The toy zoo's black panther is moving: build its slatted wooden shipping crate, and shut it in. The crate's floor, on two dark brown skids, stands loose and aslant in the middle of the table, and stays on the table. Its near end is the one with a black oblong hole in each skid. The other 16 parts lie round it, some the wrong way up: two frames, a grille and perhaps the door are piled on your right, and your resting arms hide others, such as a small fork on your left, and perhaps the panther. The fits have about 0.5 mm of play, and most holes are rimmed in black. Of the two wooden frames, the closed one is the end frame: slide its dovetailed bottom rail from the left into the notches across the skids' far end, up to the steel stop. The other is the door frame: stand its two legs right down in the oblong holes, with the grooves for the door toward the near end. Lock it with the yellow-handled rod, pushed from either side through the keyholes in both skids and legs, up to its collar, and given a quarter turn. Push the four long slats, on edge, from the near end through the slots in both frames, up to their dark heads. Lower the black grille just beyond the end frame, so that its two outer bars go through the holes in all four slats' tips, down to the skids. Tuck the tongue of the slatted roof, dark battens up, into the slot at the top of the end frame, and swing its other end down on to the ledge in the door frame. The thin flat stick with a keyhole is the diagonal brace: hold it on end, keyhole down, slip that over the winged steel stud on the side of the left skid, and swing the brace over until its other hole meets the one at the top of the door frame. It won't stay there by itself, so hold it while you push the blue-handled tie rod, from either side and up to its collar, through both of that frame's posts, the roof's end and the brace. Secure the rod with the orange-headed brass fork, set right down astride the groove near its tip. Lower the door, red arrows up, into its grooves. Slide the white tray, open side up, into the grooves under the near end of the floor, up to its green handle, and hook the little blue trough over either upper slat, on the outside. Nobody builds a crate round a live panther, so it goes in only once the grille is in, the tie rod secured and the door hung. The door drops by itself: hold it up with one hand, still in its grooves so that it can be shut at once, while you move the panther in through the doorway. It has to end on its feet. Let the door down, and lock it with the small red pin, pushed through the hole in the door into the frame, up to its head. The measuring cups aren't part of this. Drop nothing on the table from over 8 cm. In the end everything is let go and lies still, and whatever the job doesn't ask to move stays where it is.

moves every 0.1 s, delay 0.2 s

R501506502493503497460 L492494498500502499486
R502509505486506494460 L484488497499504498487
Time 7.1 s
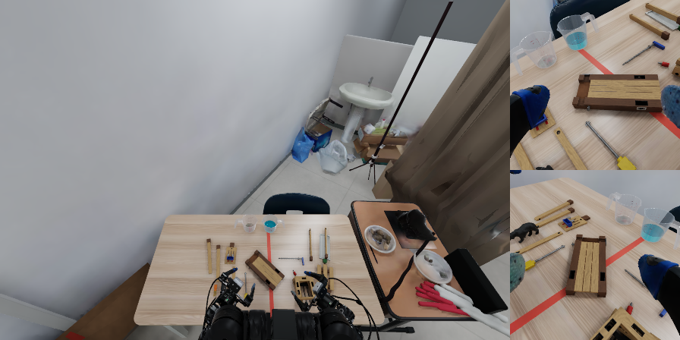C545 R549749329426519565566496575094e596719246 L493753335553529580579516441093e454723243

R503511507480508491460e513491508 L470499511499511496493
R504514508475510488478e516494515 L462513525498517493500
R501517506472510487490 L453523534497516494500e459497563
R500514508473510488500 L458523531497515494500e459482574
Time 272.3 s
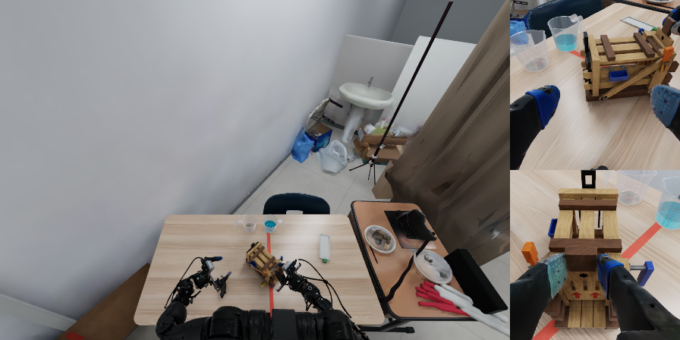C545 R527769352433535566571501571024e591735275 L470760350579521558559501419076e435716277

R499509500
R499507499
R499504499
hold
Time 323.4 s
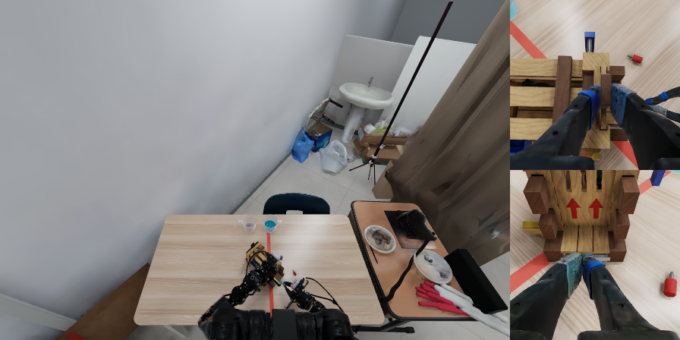C545 R538792340435536566571500570000e587737269 L528772352553566553571500430008e462740287

L499502499
hold
L500502499
hold
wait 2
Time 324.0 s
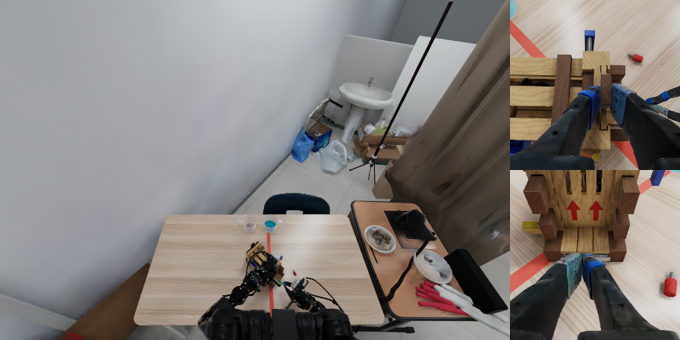C545 R538792340435536566571500570000e587737269 L528772352553566554571500430008e462740287

hold
L500500500499501500514
L500500500499501500511
L499499501500500500508
hold
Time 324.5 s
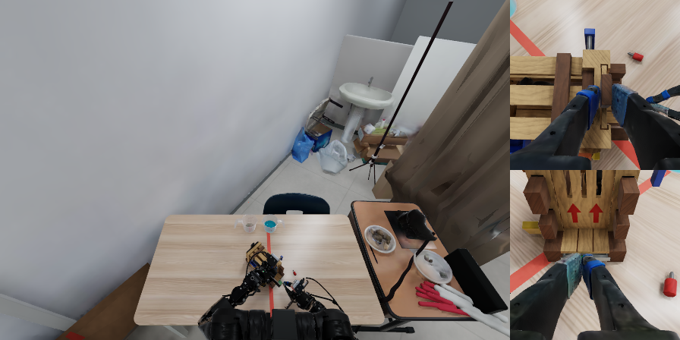C545 R538792340435536566571500570000e587737269 L527773352553566553571500429018e462740287

L501498501
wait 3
L493489493
L486478486
L484469485
L486466487
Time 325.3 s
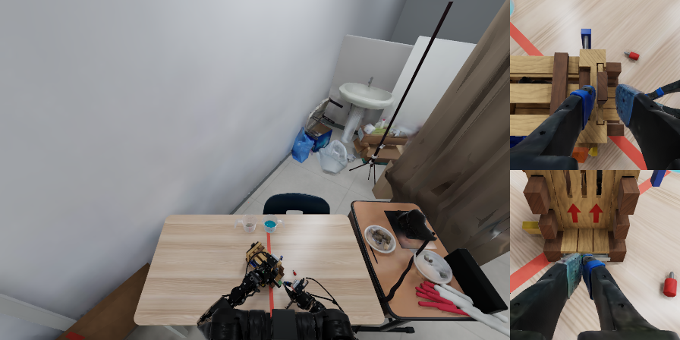C545 R538792340435536566571500570000e587737269 L526768349554566552570499428018e460739286

L492478493
L497493498
L499502499
L499501499
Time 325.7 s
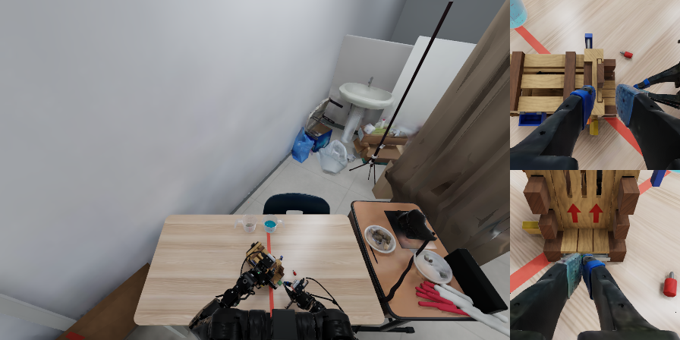C545 R538792340435536566571500570000e587737269 L522759346554565553570500428018e455737284

L499501499
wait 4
R506493502499503498530 L491492498501500499540
R513485505499507496530 L484483496502501498540
R528492511499516490520 L467486499506502494540
R538503515499523486500 L454494502510504490528
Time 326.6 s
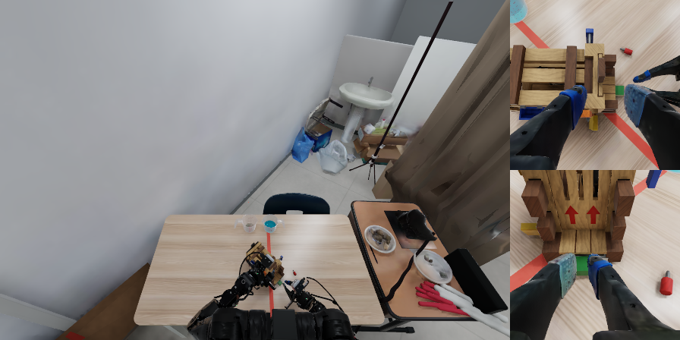C545 R541790341439538569575499567027e588737267 L519757345554566553570499429051e450733281

R539511516498524486500 L440506504510503491516
R535514518498522487500 L439509505510503490505
R519516517498513492500 L438511505509503490500
R505517516499505497500 L437512505508503490500
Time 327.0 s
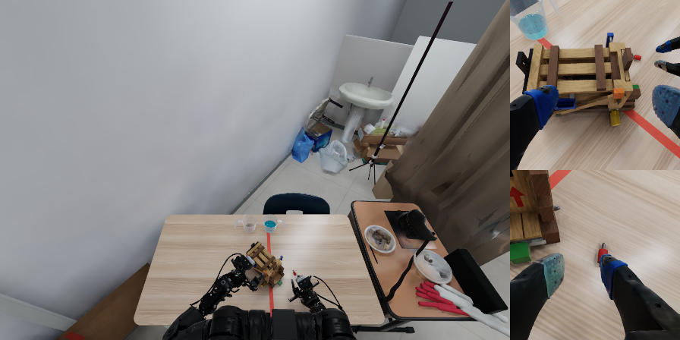C545 R556793348473549583590483539029e587737264 L500755347568545558565499424079e439722273

R500510511 L441512506508503491500
R498504504 L446511506507502492500
R498501501 L459506507506501493500
R497500501 L472505505504500494500
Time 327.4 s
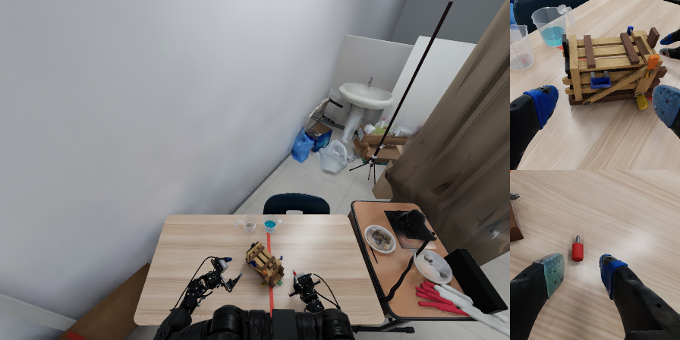C545 R559797352479551584592481534029e584739267 L477759348577527557559501420079e435716272

R497500501 L487505501
R497500501 L494503501
hold
hold
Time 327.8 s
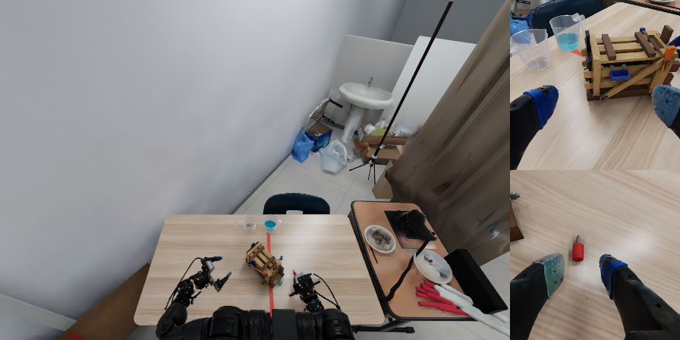C545 R558797352479551584592481535029e583739267 L470760350578521559560501420079e435717276

hold
hold
hold
hold
hold
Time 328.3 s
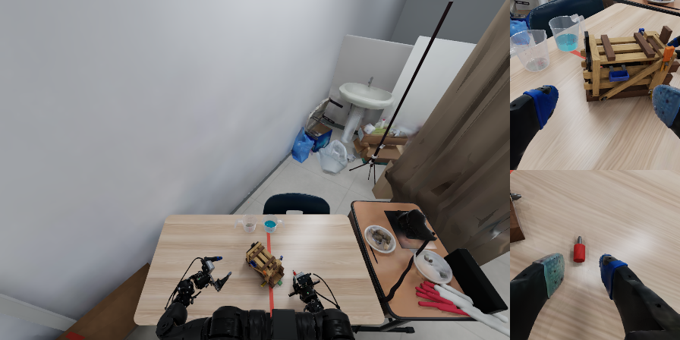C545 R558797352479551584592481535029e583739268 L470760350578521558560501420079e435717276

R499505503
R498508506
R498509507500499500500
R499507505
R500504502
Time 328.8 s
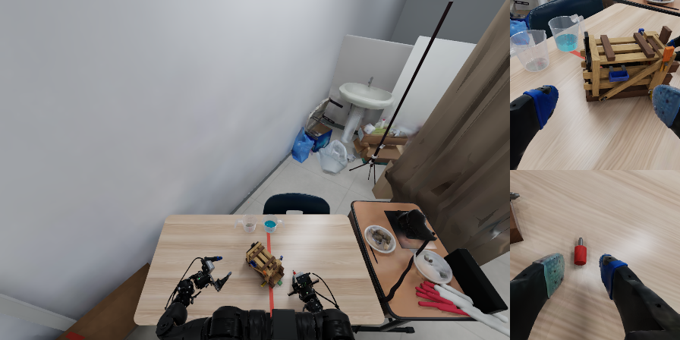C545 R557799354478550584591481536029e582740269 L470760350579521558559501420079e435717276

R499504502
R499505504
R499506505
R499506504
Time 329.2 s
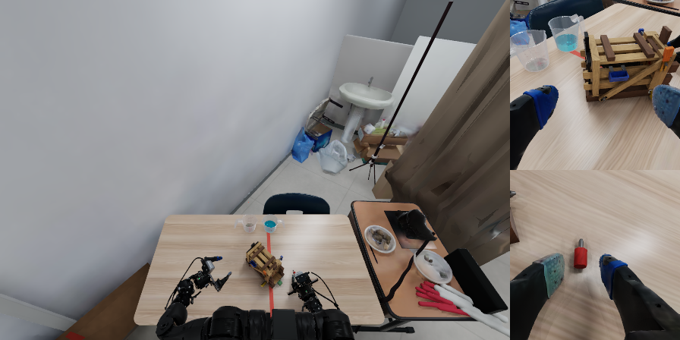C545 R557801355478550583591481536029e581741272 L470760350579521558559501420079e435717276

R500503502500500500471
R501501501500500500471
R501500500500500500485
R501500500500500500489
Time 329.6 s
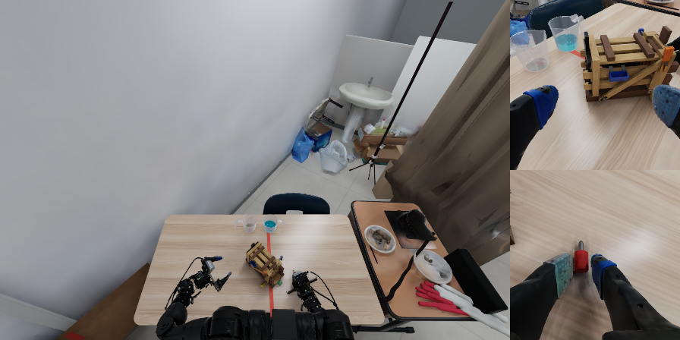C545 R557803356478550583591481536012e580741273 L470760350579521558559501420079e435717276

R501500500500500500489
R501500500500500500489
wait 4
R500487500
R500474500
R494458496500497502490
R490451491499495504490
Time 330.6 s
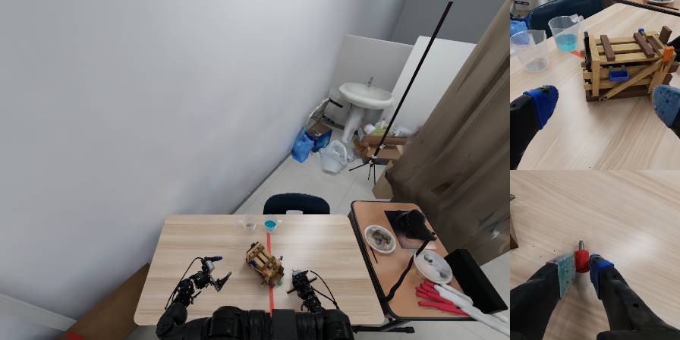C545 R556798356477550583591481537012e582740271 L470760350579521558559501420079e435717276

R473456481497486509490
R460466472495479512490
R458476472494477509490
R460480478495477506490
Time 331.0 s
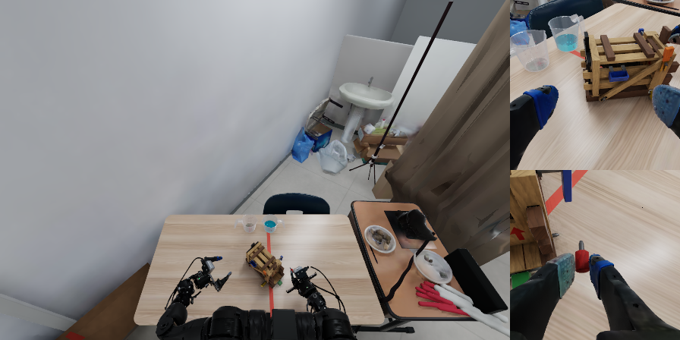C545 R546782350457550575584493553012e589736267 L470760350579521558559501420079e435717276

R469488494497486503490
R480493510500496501490
R489497509
R496500502
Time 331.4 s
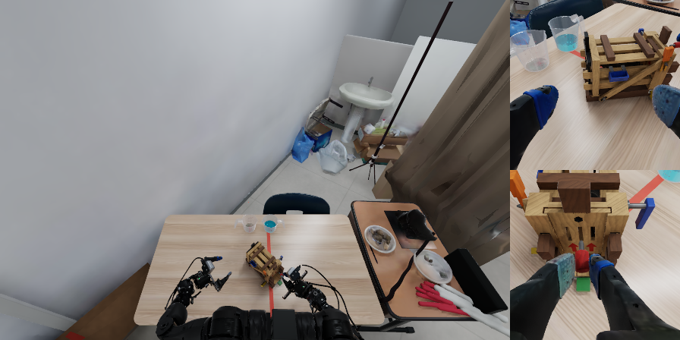C545 R534776346440551562572500570012e592735268 L470760350579521558559501420079e435717276

hold
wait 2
R498501501
R497501502
R497500502
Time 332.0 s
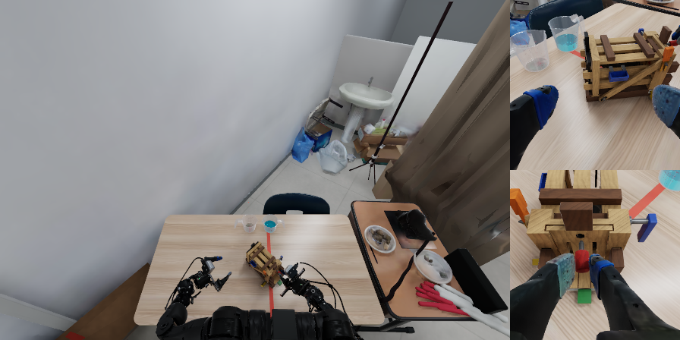C545 R533776347440551562572500570012e590736270 L470760350579521558559501420079e435717276

hold
hold
hold
hold
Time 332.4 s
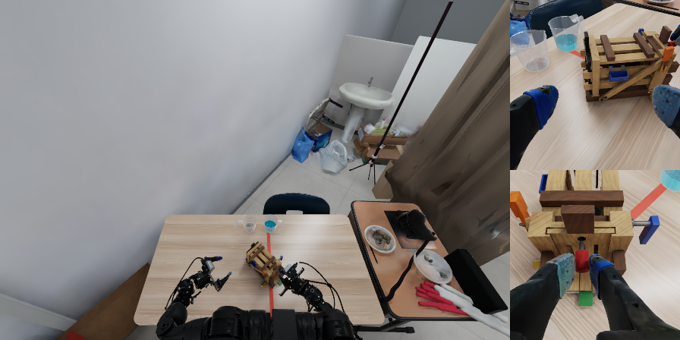C545 R532776347440551562572501570012e590736270 L470760350579521558559501420079e435717276

R499500501
R498500502
R498500502
R498500502
R498500502
R498500502
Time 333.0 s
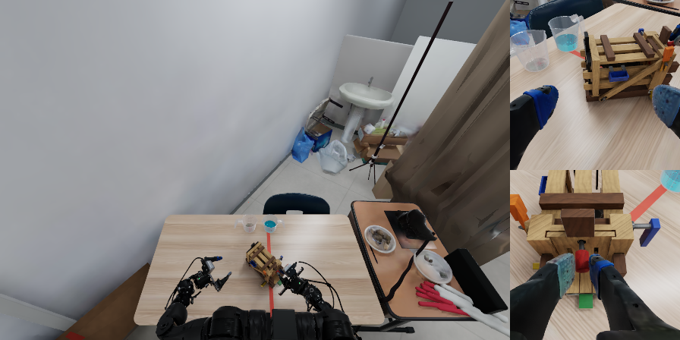C545 R531776348440551562572501570012e589737271 L470760350579521558559501420079e435717276

R498500503
R497501503
R496501504
R495501505
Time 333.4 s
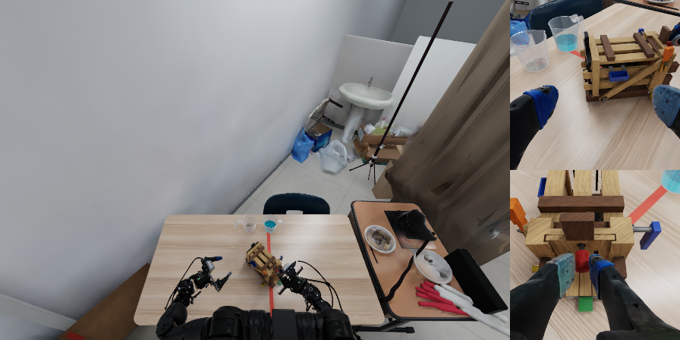C545 R530777349440551562572501570012e588737272 L470760350579521558559501420079e435717276

R497500504
hold
R500500500
hold
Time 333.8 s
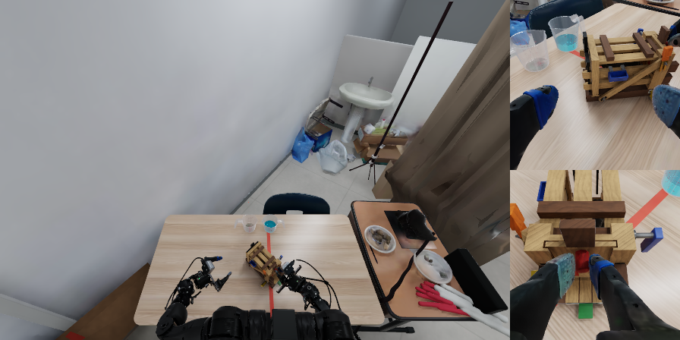C545 R529777350440551562572501570012e587738273 L470760350579521558559501420079e435717276

R500499499
R501499499
hold
R502500499500500500514
R501500499500500500511
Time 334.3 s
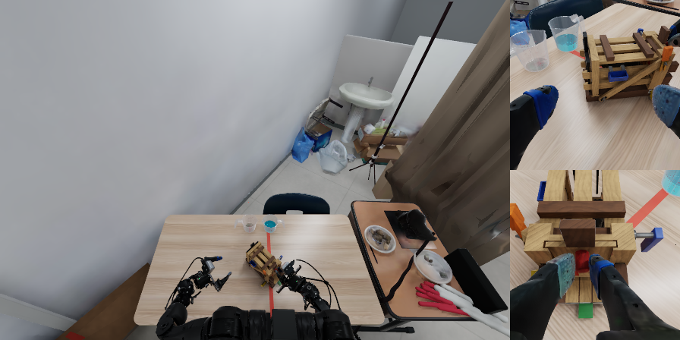C545 R529777350440551562572501570012e587738273 L470760350579521558559501420079e435717276

R501500500500500500508
hold
hold
hold
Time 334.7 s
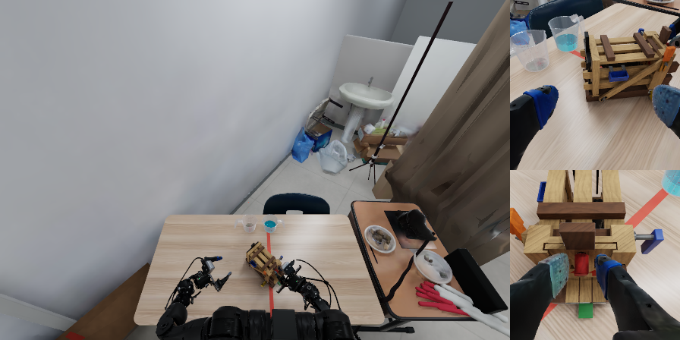C545 R529777350440551562572501570022e588737272 L470760350579521558559501420079e435717276

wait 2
R508493492
R515486485
R518481483
R516478483
R510486490
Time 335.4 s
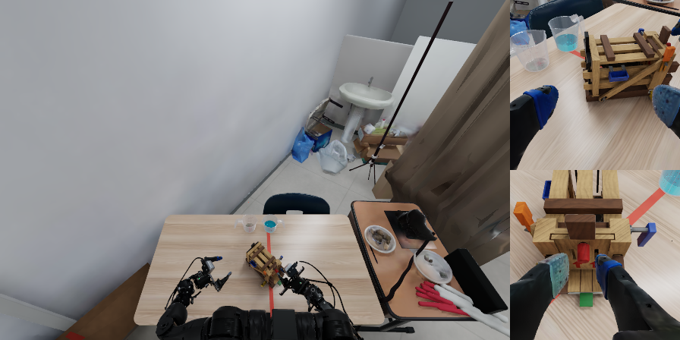C545 R533772346440551561571501570022e592735269 L470760350579521558559501420079e435717276

R503496497
hold
hold
R510491496500500501540 L512508497498499502460
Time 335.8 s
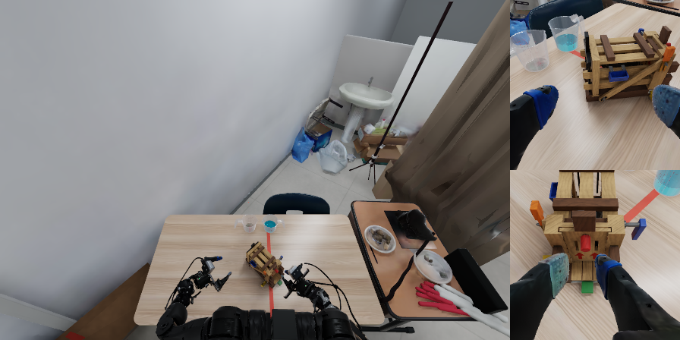C545 R536768343440551561571500570022e596731266 L470760350579521558559501420079e435717276

R518482492501500502540 L523517494496498504460
R538483490505499504540 L538527487493497506471
R551488490507497507524 L546534485492496507490e506509494
R563498491507497506512 L553536482491497507500e510516495
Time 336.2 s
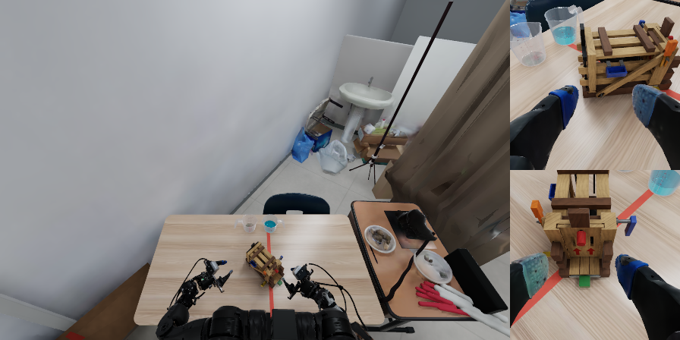C545 R542762341436545562570501571068e601725263 L477766349574529560562502422038e436719275

R565500492507497507500 L554537483490497508500
R563502492506498506500 L554533485492496507500
R560502494506499505500 L553535483491496507500
R546502495504499504500e508491514 L549533487492496507500
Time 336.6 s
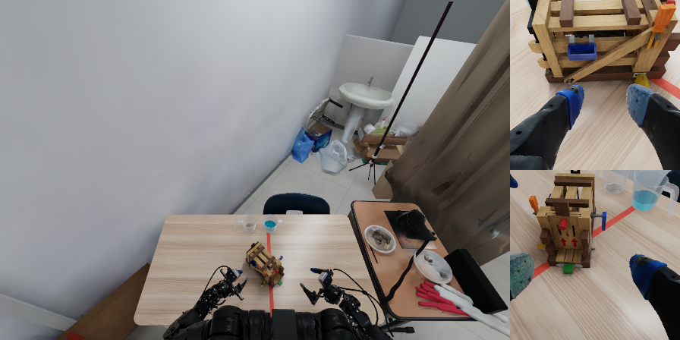C545 R566759337428529563566501575079e608714262 L496782343566546560567501426036e442726273

R535502498503500503500e507492516 L547530491493496506500
R517502499 L534521502496497503500
R507504500 L524515509
L509508509
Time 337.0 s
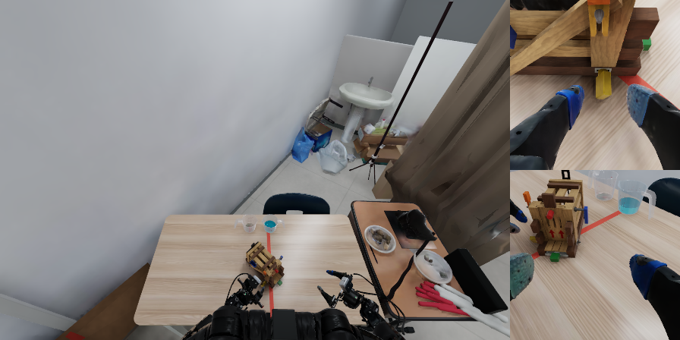C545 R580760335426522564565501576079e610711265 L515794338559557557570498429036e452736273

Re503495504 L502504504
Re503495504
hold
hold
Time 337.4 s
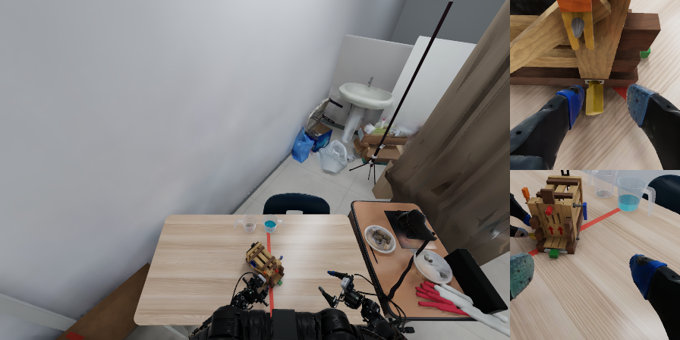C545 R580760335425523562564501577079e611710266 L516796340558558557571499429036e457739275

hold
hold
hold
hold
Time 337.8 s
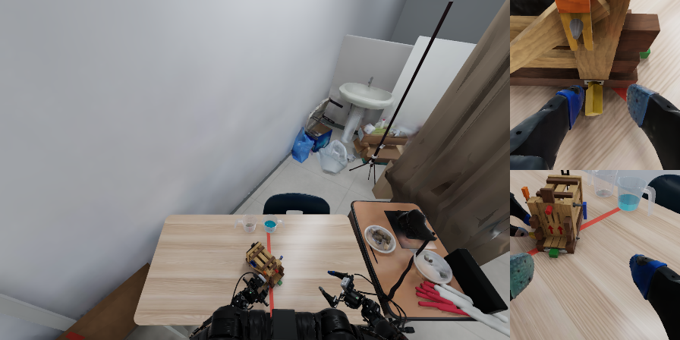C545 R580760335425522563565501576079e611710266 L516796340558557557571499429036e457739275

hold
L501506499500500501500
L501512499
L501513498
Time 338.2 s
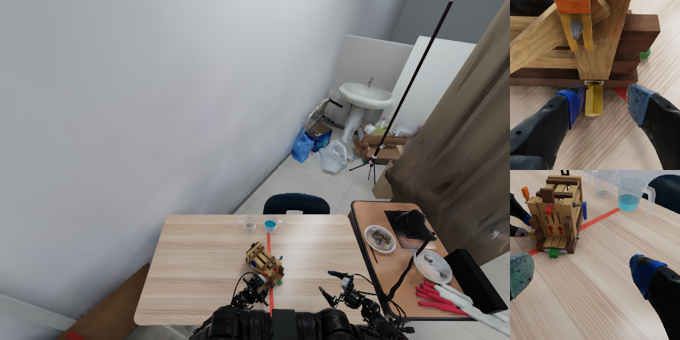C545 R580760335425522563565501576079e611710266 L516797340558558558571500429036e457739275

L500510499
L500508500
L500506500
L500507500
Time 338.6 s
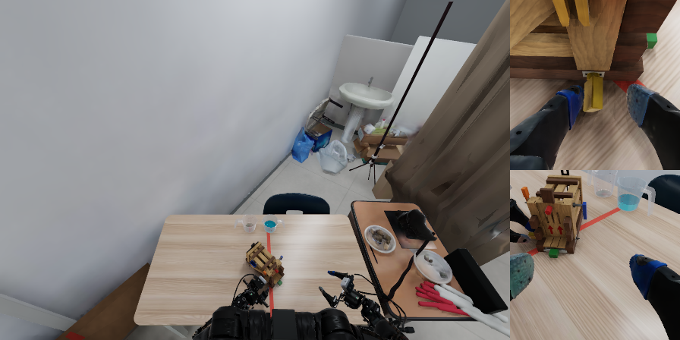C545 R580760335425522563565501576079e611710267 L516801340557559558571500430036e459740276

L501507500
L501507499
L501504499
hold
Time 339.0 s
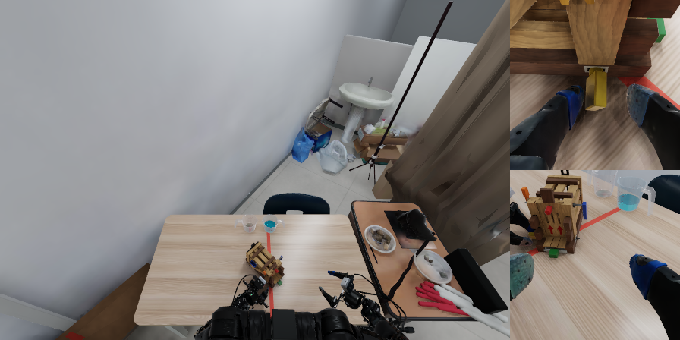C545 R580760335425522563565501576079e611710267 L516804340556558558572501430036e460741276

hold
hold
hold
L498496502
L496492505501500500500
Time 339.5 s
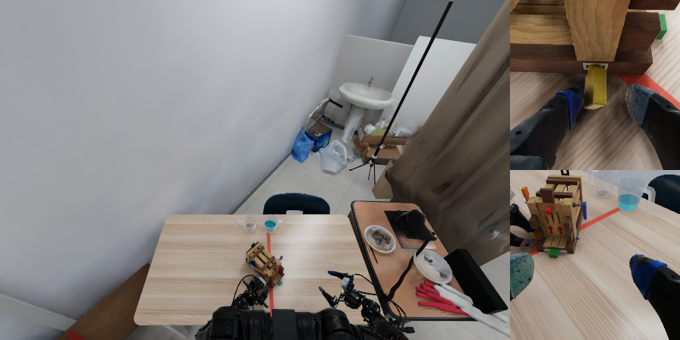C545 R580760335425522563565501576079e611710267 L516804340557559558571500430036e460741276

L493481502
L489473497
L487474490
L486478485
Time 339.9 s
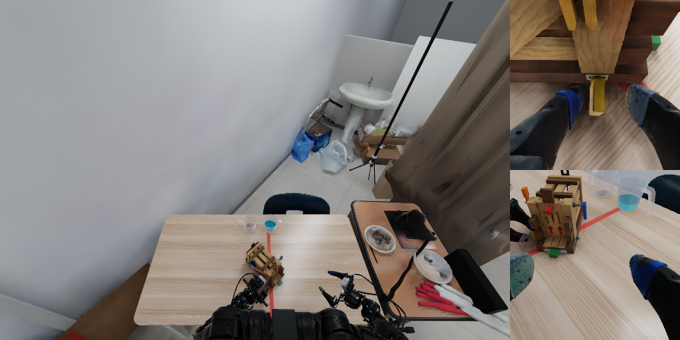C545 R580760335425522563565501576079e611710267 L515798341558557558570501429036e457739275

L489488490
L495496496
L497500500
L498501499
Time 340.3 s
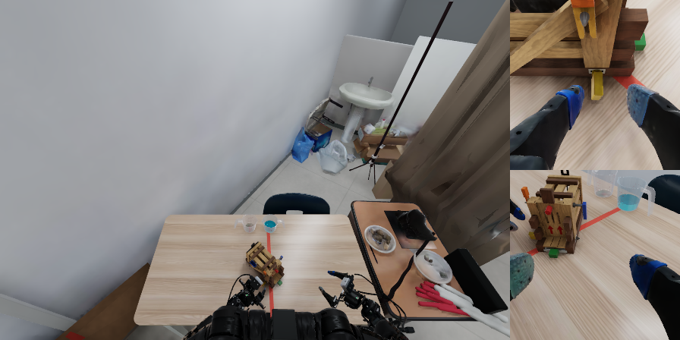C545 R580760335425522563565501576079e611710267 L512792337558557558570501428036e452735272

L498501499
L497501500
L498501500
hold
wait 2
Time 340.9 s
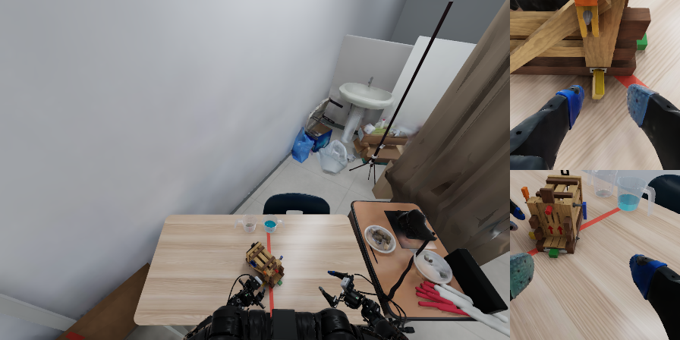C545 R580760335425522563565501576079e611710267 L512792337558557558570501429036e451735271

hold
L494489498500500500540
L488479496501500499540
L474470503505502495529
L463467509507504492510
L453467515509505493500
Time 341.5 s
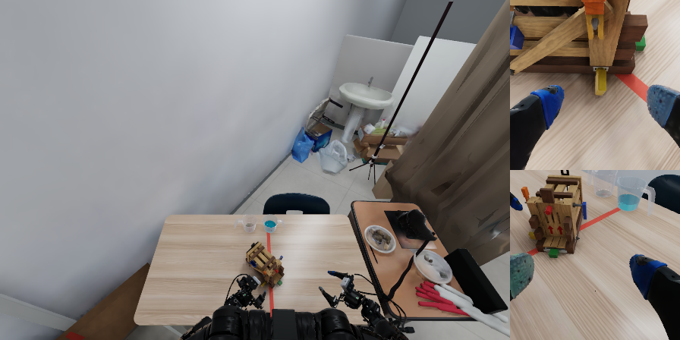C545 R580760335425522563565501576079e611710267 L507785337560554559570499429076e446730271

L453469515509506492500
L451471516508505492500
L450471517508504492500
L454472518508504492500
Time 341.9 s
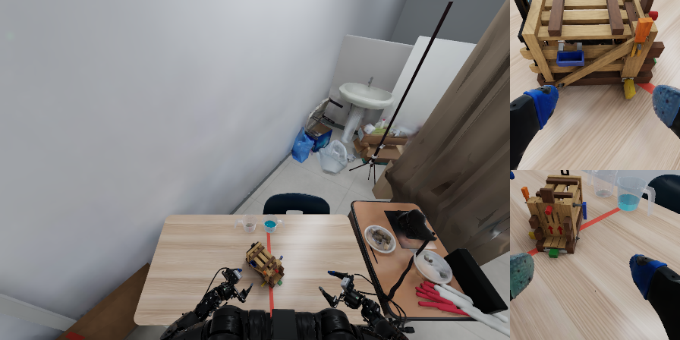C545 R580760335425522563565501576079e611710267 L489772342571538559564499423079e437720272

L457474517508503493500
L467481513506502495500
L475487510504502497500
L488493506
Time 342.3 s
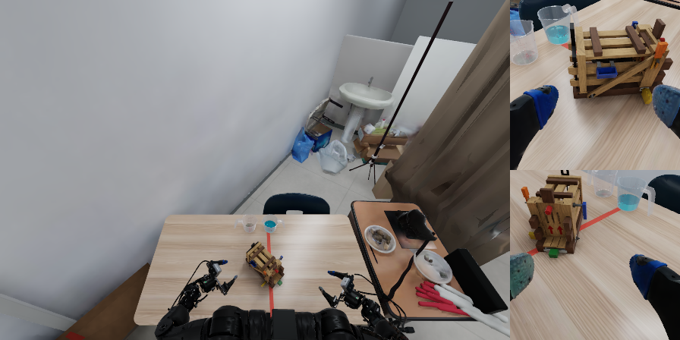C545 R580760335425522563565501576079e611710267 L473762348578523559560499420079e435715275

L495497503e498495506
Le497495504
hold
L501499501
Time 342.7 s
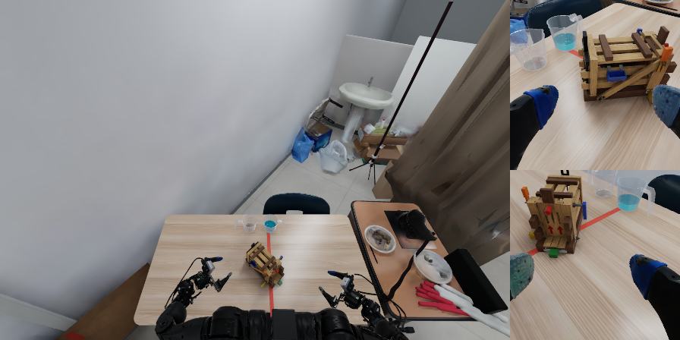C545 R580760335425522563565501576079e611710267 L470760349579522558559499419079e434715277

L501498501
hold
hold
hold
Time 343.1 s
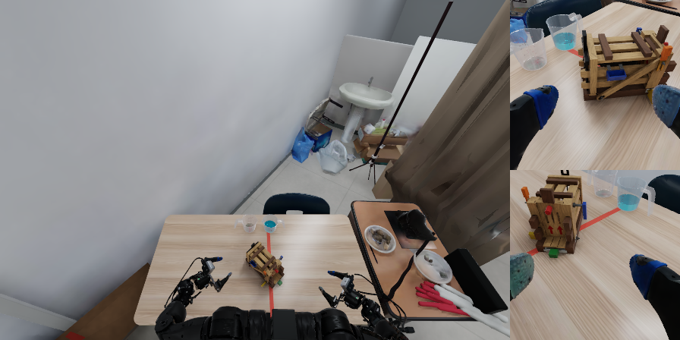C545 R580760335425522563565501576079e611710267 L470760349579522558559500419079e434715277

hold
hold
hold
hold
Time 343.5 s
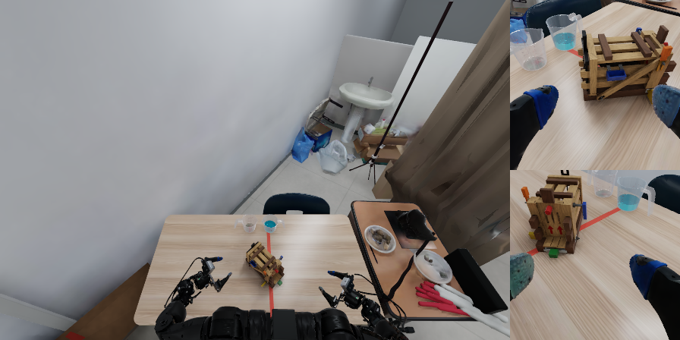C545 R580760335425522563565501576079e611710267 L470760349579522557559500419079e434714277

hold
hold
hold
hold
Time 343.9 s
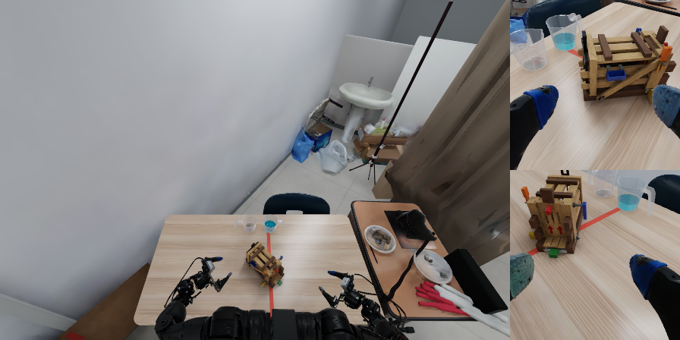C545 R580760335425522563565501576079e611710267 L470760349579522557559500419079e434714277

hold
hold
hold
hold
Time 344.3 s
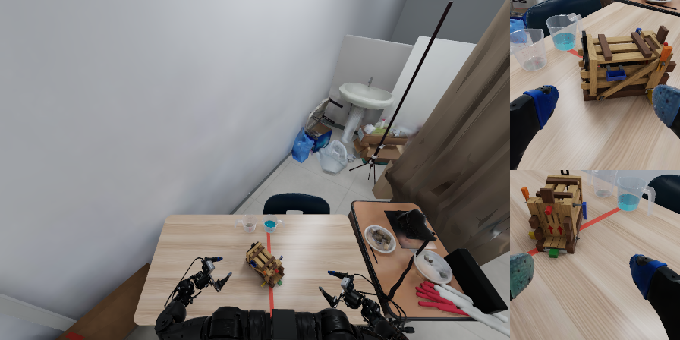C545 R580760335425522563565501576079e611710267 L470760349579522557559500419079e434714277

done
